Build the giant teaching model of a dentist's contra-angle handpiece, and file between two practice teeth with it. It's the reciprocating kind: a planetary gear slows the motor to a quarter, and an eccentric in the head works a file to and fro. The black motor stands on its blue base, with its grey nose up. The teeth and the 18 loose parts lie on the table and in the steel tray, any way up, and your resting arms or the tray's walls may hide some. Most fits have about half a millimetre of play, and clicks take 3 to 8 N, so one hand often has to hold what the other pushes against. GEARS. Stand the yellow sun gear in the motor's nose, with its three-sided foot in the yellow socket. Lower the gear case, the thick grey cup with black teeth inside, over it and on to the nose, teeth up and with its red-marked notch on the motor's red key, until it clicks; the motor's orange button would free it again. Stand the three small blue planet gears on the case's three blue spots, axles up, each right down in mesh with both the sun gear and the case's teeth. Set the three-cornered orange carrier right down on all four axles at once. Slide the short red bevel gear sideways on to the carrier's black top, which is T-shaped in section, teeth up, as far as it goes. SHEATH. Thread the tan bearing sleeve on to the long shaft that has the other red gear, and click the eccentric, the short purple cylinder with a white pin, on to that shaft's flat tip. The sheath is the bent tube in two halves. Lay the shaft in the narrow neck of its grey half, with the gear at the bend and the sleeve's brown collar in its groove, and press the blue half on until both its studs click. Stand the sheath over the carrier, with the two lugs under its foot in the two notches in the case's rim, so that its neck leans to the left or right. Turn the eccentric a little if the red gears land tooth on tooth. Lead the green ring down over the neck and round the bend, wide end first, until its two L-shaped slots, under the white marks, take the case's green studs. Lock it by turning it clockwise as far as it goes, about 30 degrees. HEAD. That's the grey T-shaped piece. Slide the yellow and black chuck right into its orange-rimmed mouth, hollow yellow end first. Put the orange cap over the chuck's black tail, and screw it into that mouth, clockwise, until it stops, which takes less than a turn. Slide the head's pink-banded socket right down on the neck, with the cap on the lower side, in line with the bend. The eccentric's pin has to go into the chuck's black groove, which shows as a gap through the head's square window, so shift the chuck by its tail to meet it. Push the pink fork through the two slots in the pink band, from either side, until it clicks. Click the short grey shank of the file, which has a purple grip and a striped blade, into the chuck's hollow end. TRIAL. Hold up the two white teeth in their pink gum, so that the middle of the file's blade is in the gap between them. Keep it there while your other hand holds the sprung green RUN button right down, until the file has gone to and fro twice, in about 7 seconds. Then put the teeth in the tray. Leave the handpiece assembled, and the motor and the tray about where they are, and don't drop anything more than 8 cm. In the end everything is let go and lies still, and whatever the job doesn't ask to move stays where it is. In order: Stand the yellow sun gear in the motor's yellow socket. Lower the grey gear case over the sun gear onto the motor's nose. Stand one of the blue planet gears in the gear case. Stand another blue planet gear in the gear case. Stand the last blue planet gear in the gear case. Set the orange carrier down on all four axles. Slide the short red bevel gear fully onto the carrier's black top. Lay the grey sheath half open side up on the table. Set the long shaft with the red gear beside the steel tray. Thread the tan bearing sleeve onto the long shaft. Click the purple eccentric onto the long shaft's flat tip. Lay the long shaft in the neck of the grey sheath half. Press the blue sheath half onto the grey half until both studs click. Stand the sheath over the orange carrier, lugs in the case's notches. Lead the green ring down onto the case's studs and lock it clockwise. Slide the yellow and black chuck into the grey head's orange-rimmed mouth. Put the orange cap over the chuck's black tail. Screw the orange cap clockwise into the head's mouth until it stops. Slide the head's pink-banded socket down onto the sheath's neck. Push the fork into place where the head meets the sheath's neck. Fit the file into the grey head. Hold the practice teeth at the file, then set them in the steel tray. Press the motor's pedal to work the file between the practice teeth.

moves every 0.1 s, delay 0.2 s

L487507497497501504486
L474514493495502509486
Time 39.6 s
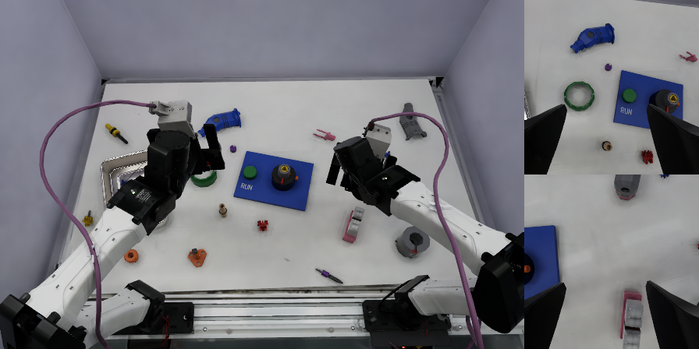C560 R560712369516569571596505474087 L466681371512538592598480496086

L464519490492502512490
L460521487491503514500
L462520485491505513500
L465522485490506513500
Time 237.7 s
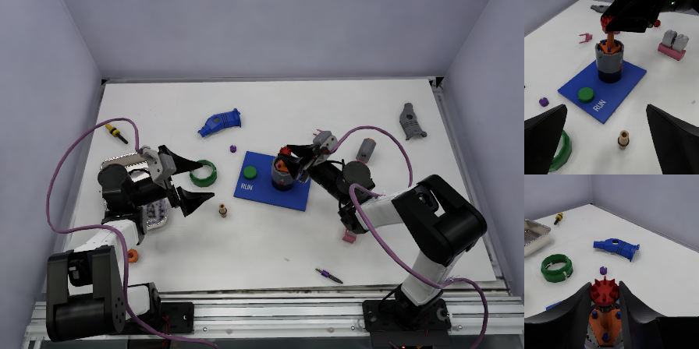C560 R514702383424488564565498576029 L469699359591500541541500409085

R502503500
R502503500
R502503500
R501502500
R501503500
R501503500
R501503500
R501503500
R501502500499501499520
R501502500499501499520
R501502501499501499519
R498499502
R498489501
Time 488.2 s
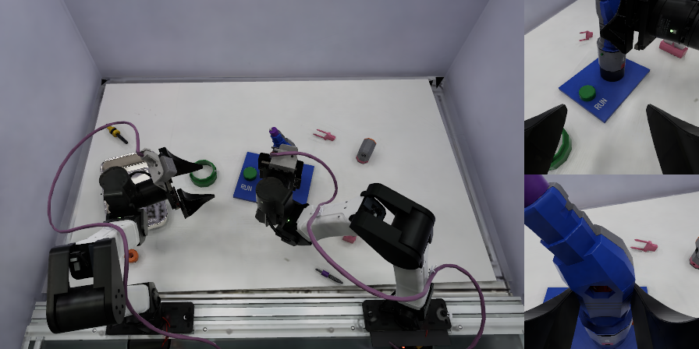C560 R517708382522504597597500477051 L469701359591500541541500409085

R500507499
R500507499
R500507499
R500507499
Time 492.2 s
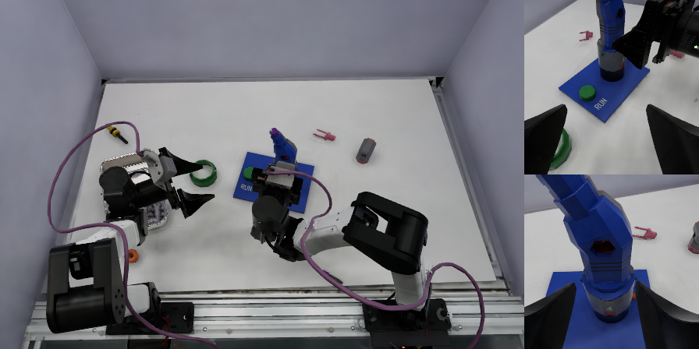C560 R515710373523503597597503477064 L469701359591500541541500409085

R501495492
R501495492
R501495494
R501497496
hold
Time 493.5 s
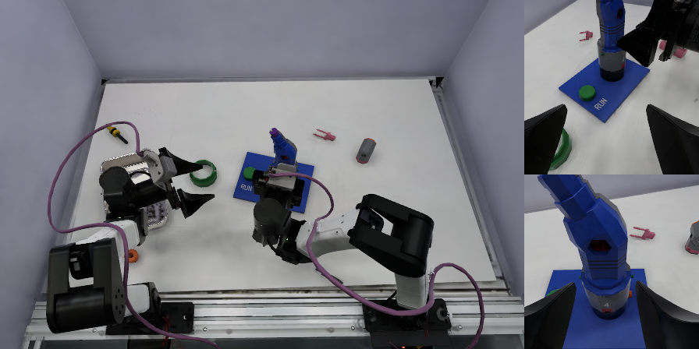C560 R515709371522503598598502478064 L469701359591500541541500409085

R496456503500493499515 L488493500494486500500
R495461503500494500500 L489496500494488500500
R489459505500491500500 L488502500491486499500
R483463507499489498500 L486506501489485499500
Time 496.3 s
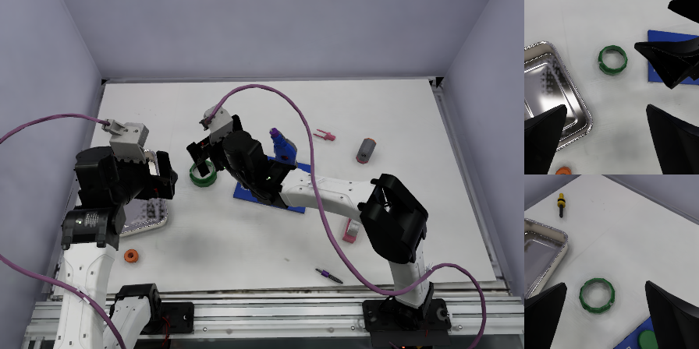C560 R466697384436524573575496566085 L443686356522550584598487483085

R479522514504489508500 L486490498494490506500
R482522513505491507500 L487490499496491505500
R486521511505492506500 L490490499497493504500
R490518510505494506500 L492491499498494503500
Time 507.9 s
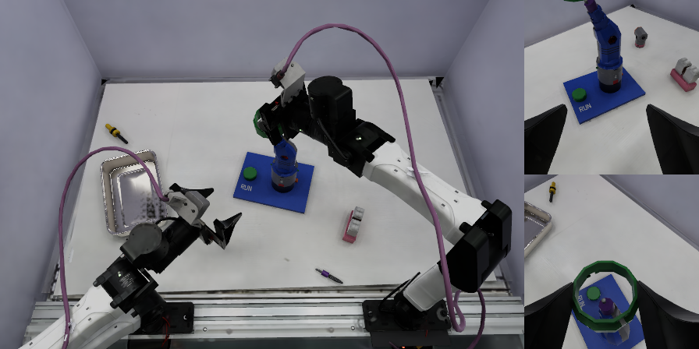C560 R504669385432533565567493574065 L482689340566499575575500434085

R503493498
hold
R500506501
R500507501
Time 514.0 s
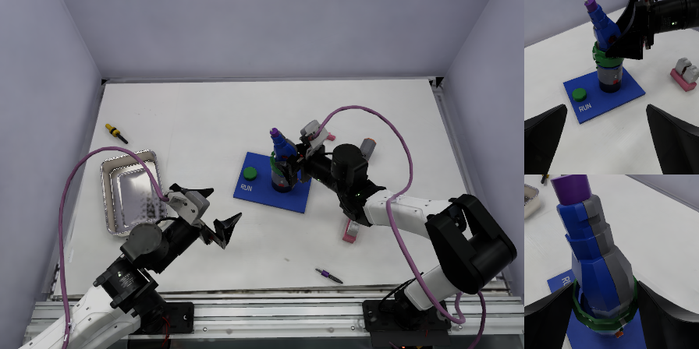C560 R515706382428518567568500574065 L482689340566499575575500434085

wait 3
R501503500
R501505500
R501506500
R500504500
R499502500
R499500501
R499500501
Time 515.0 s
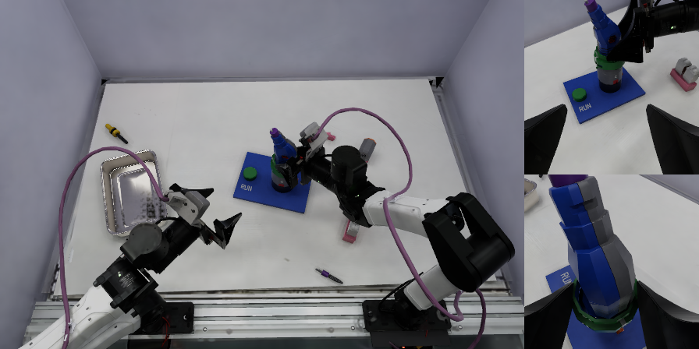C560 R515708381428520566568500573065 L482689340566499575575500434085

R499500501
hold
R499498501
R499497501
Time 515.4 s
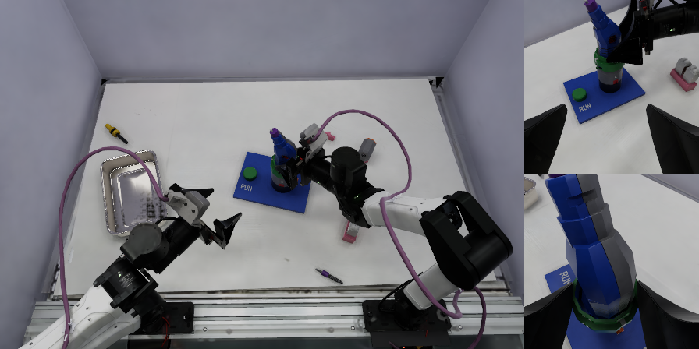C560 R515710381428520566568500573065 L482689340566499575575500434085

R499497501
R499498501
R500498500
R500499500
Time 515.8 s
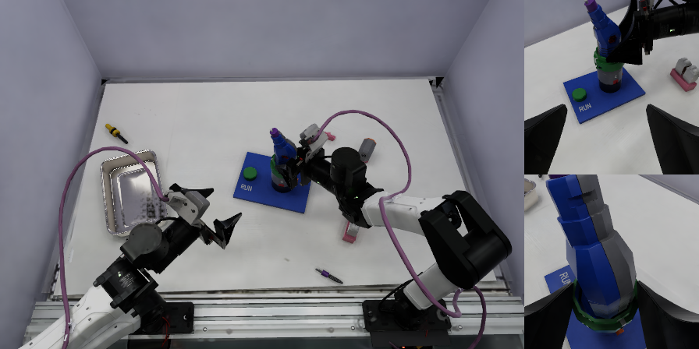C560 R515709382428519567568500573065 L482689340566499575575500434085

R500502500
R500505500
R500508500
R500510500
R500509500
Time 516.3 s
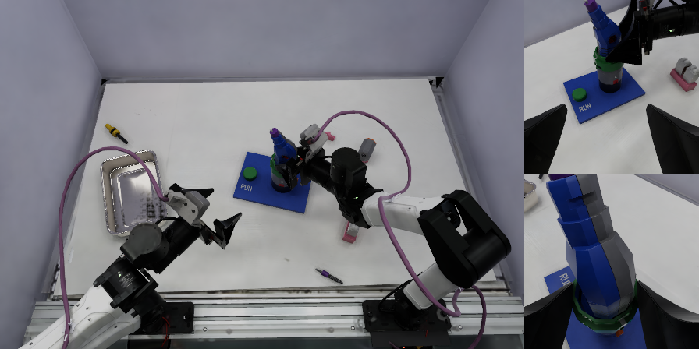C560 R515710382428518567568500573065 L482689340566499575575500434085

R500507500
R500504500
R500503500
R500503500
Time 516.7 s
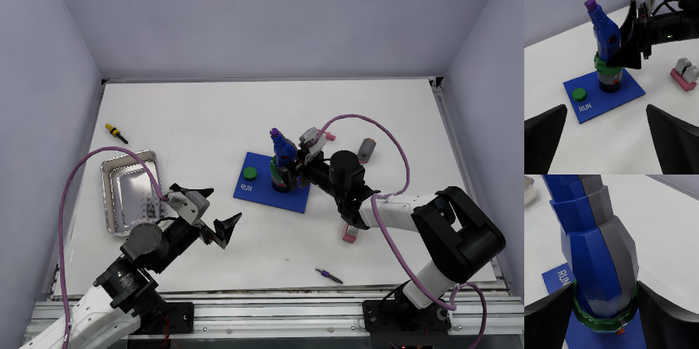C560 R515712382428519567568500573065 L482689340566499575575500434085

R500503500
R500503500
R500503500
R500503500
R500503500
R500503500
R500503500
R500503500
R500503500
R500503500
R499502499499506499490
R499501499499511499490
R501501500499517499490
R501501500499521500490
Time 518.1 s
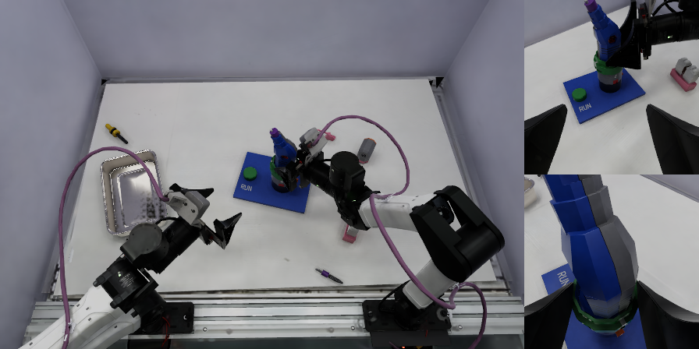C560 R515712382428518568569500573065 L482689340566499575575500434085

R502501500499523500490
R503501500498524500490
R504502500498524500490
R504501501498523500490
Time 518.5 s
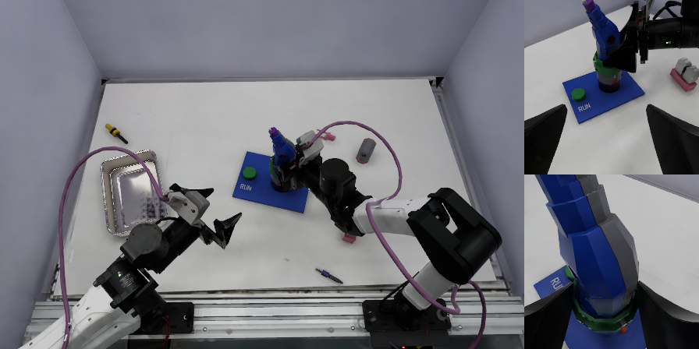C560 R515712382442518579580499559065 L482689340566499575575500434085

R504501501498522500490
R504501500498521500490
R503501500498518499490
R503502500498516499490
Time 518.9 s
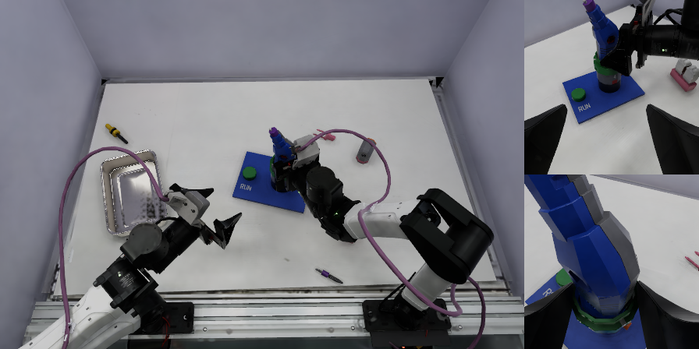C560 R515712382459517589591500542065 L482689340566499575575500434085

R503502499498514499490
R502501499498512499490
R502502498498508499490
R502502499498506499490
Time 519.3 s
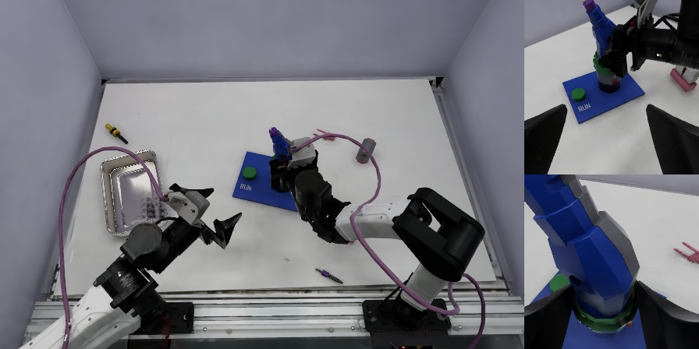C560 R516712382471517594596500529065 L482689340566499575575500434085

R503502499498504499490
R502502499498504499490
R502501499498503499490
R502501499498503499490
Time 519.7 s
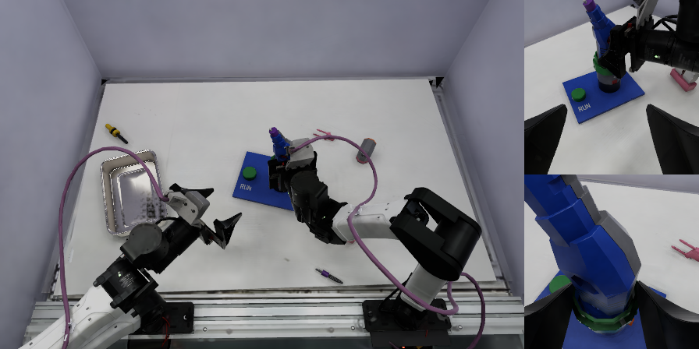C560 R516712382475517595597500526065 L482689340566499575575500434085

R502502499498503499490
R503502499
R503501499
R503501499
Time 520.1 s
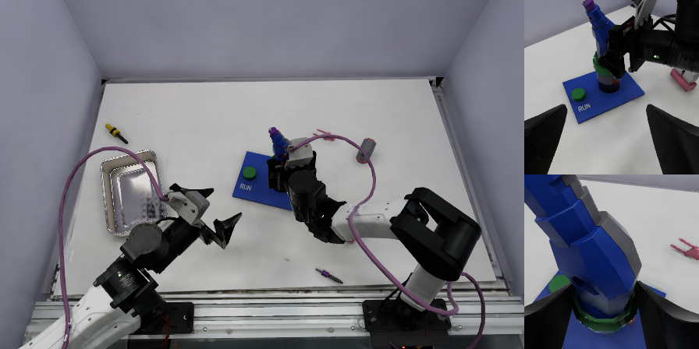C560 R515712382476518595597500525065 L482689340566499575575500434085

R503502499
R503501499
R503501499
R502501500
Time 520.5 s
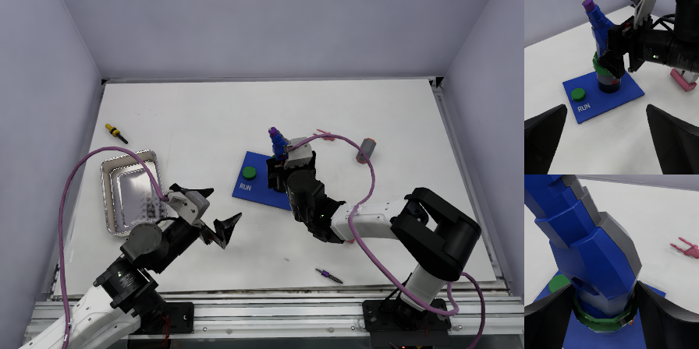C560 R515712382476519595597500524066 L482689340566499575575500434085

R501500501500500500490
R501500501500500500521
R501500501500500500521
R501500501500500500520
R496495501502497501500
R494495501502496500500
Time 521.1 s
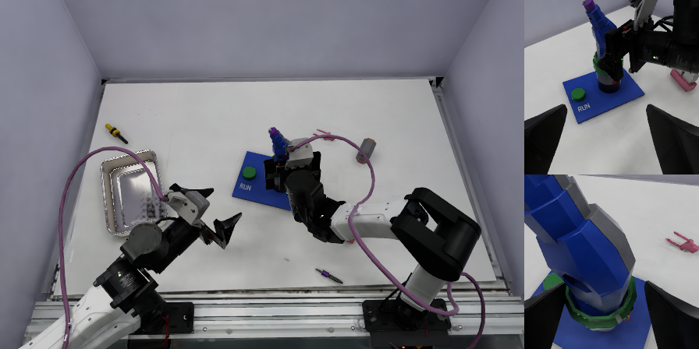C560 R517714382480521596598500520084 L482689340566499575575500434085

R494495501502496500500
R494495501502496501500
R494495501502496501500
R495495501502497501500
R498489502
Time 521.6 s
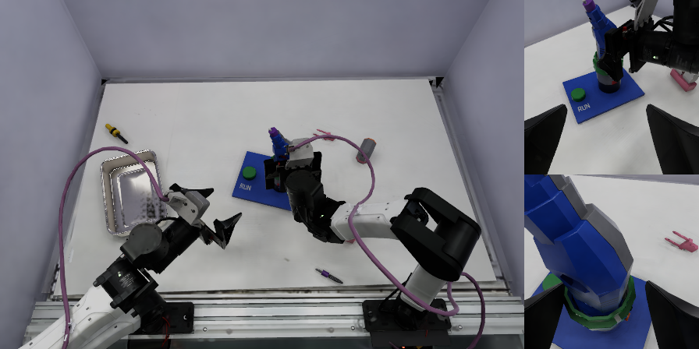C560 R517714382480520596598500521085 L482689340566499575575500434085

R501484503
R502475503
R502465503
R501454503
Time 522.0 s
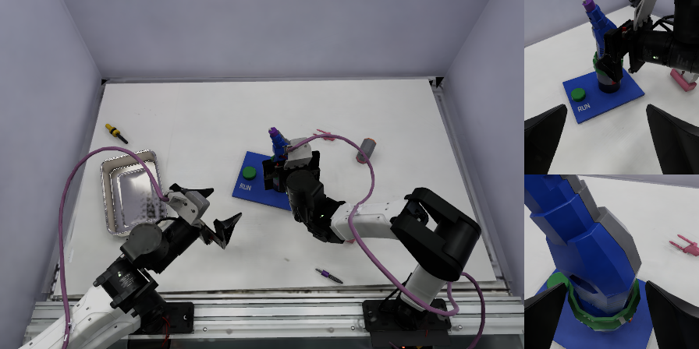C560 R516713382477520595597499524085 L482689340566499575575500434085

R502450503
R503465501
R505481500
R505494500
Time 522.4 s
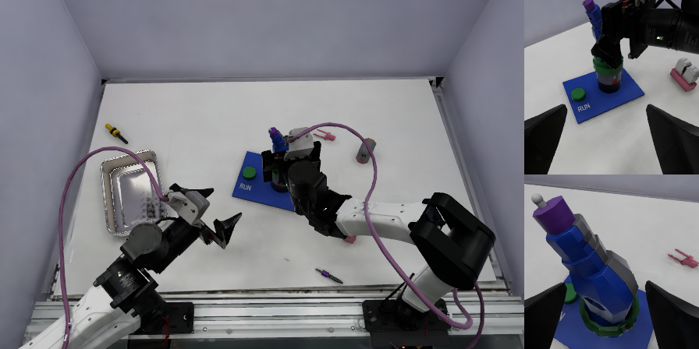C560 R514702382475517595597501525085 L482689340566499575575500434085

R505497500
R504494501
R503492501
R503491501
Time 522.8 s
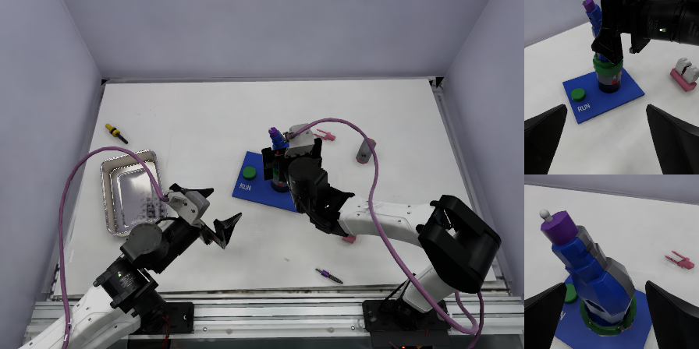C560 R515701382476519595597500525085 L482689340566499575575500434085

R502490501
R502492501
R501496501
hold
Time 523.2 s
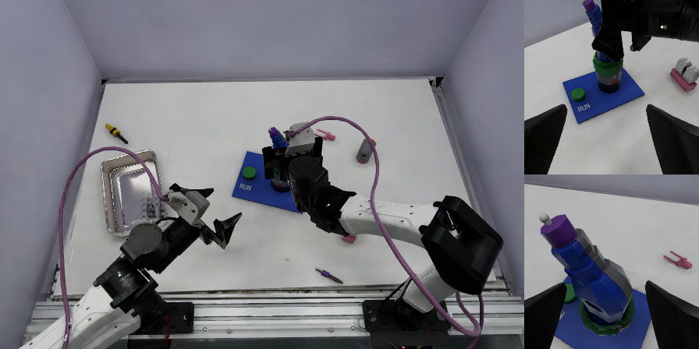C560 R515699382476519595597500524085 L482689340566499575575500434085

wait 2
R509502489
R519503477500499500500
R528505466
R524507472
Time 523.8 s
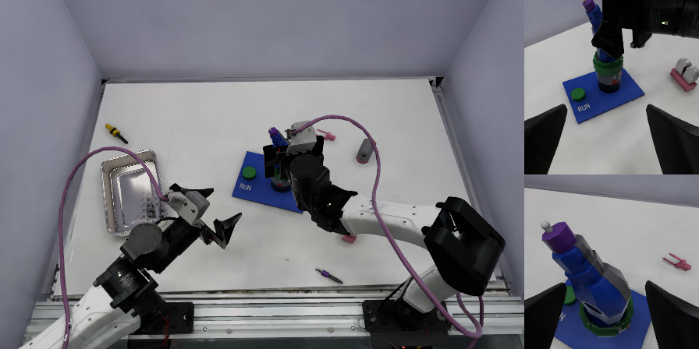C560 R516698382476518595597500524085 L482689340566499575575500434085

R525511476499501499500
R528519479498503498500
R538526476497504496500
R530519481498504498500
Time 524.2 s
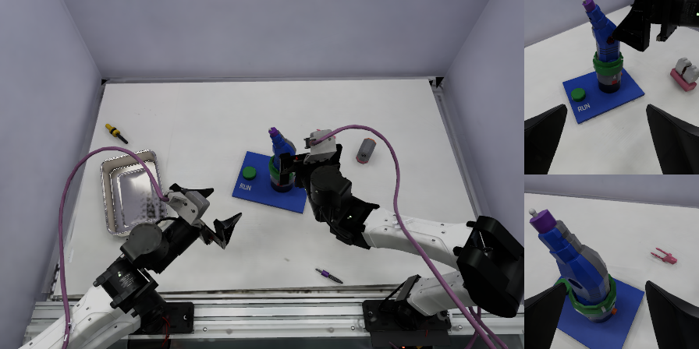C560 R525696375476516596597502524085 L482689340566499575575500434085

R533517486498507499500
R538521490497509498500
R547528490496511497500
R538524492497509497500
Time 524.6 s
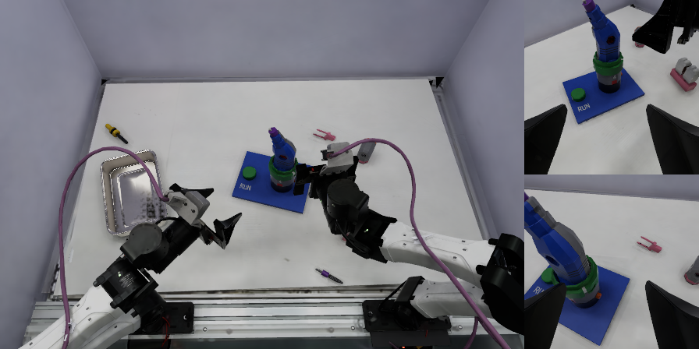C560 R534697370479516597598502521085 L482689340566499575575500434085

R537523496497511498500
R538525498497513498500
R547529500496516497500
R538525499497513498500
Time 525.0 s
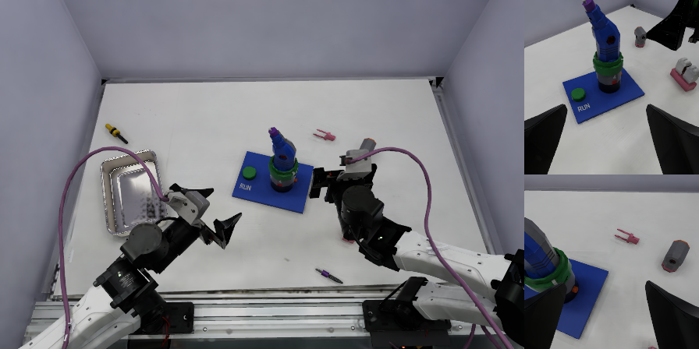C560 R545700369488516598599502511085 L482689340566499575575500434085

R537522502498514499500
R537524505498515499500
R541525507498517499500
R544526513498519499500
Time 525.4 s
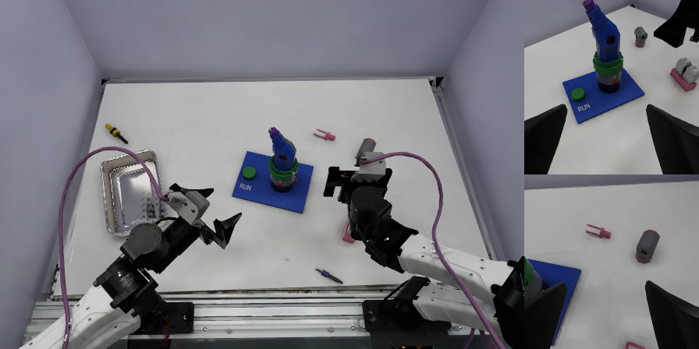C560 R557704370502517598600501497085 L482689340566499575575500434085

R541526515499519499500
R534524514499516500500
R532522517500516500500
R530519521501516501500
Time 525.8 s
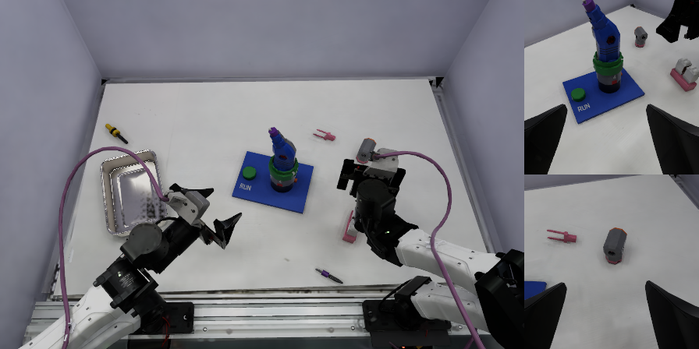C560 R570710375521519596598499479085 L482689340566499575575500434085

R528518528502516501500
R523513533503515502500
R514506539505512503500
R509503540505510503500
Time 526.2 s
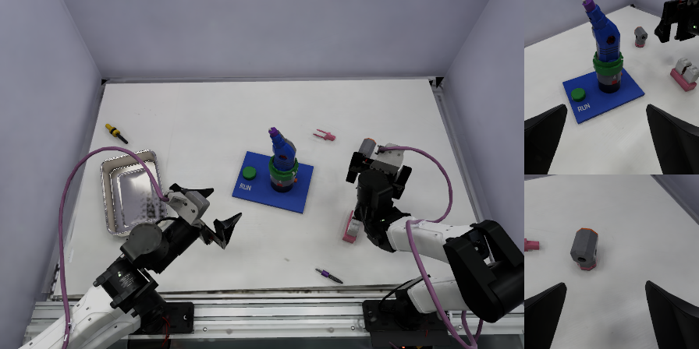C560 R580717382536521591593496464085 L482689340566499575575500434085

R505503532504507502500
R500504526503504501500
R497505520502503501500
R495506519
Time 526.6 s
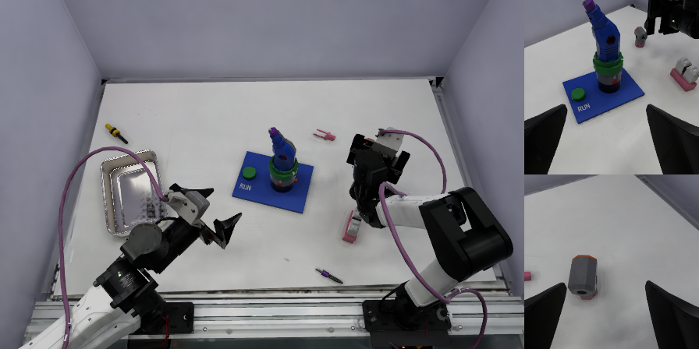C560 R582718394544519588590498456085 L482689340566499575575500434085

R496507517
R497507513
R498508510
R499508509
